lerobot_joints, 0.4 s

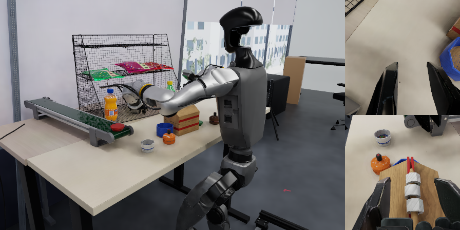R joints -48 -57 36 -24 57 39 34, 259 8 146, 15 86 -49, 98 -17 -1, 46. L joints -44 63 -26 11 -30 35 -63, 345 170 103, 35 -62 -70, -87 -49 -1, 28. Camera -401 902 443, 59 -75 -32, -78 -62 1
{"right_j1.pos": -48.5, "right_j2.pos": -56.5, "right_j3.pos": 35.7, "right_j4.pos": -24.4, "right_j5.pos": 57.1, "right_j6.pos": 38.8, "right_j7.pos": 33.7, "right_grip.pos": 56, "left_j1.pos": -44.5, "left_j2.pos": 63.2, "left_j3.pos": -25.5, "left_j4.pos": 11.1, "left_j5.pos": -30.4, "left_j6.pos": 35.5, "left_j7.pos": -62.5, "left_grip.pos": 34}

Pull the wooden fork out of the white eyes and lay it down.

{"right_j1.pos": -46.3, "right_j2.pos": -66.0, "right_j3.pos": 27.4, "right_j4.pos": -26.1, "right_j5.pos": 63.1, "right_j6.pos": 38.0, "right_j7.pos": 39.5, "right_grip.pos": 57, "left_j1.pos": -44.5, "left_j2.pos": 63.2, "left_j3.pos": -25.5, "left_j4.pos": 11.1, "left_j5.pos": -30.4, "left_j6.pos": 35.5, "left_j7.pos": -62.5, "left_grip.pos": 36}
